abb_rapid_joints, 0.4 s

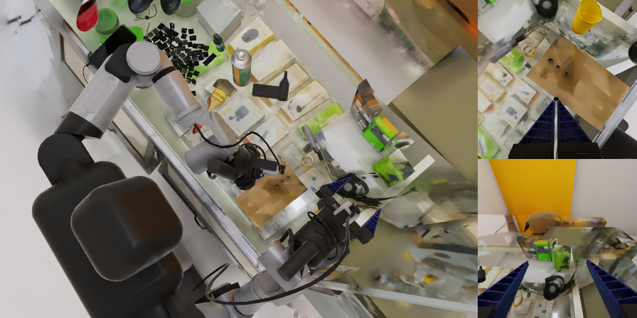R joints -25 -14 -10 -130 -16 71 -88, 538 -227 286, 96 13 -24, 13 -99 1, 103. L joints -86 47 -81 -115 57 61 36, 381 -20 97, 36 -33 -87, -71 -71 -2, 7. Camera 213 -160 1379, 11 16 -98, 83 -56 0
T_ROB_R: MoveAbsJ [-24.9,-13.9,-9.7,-130.4,-16.1,71.3,-88.2], vmax, fine, tool0;
T_ROB_R: g_MoveTo 103.3;
T_ROB_L: MoveAbsJ [-86.1,46.6,-81.4,-115.4,56.7,61.3,36.2], vmax, fine, tool0;
T_ROB_L: g_MoveTo 6.6;

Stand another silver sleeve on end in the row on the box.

T_ROB_R: g_MoveTo 103.4;
T_ROB_L: MoveAbsJ [-78.8,46.2,-81.3,-121.6,37.1,60.3,25.6], vmax, fine, tool0;
T_ROB_L: g_MoveTo 0.0;
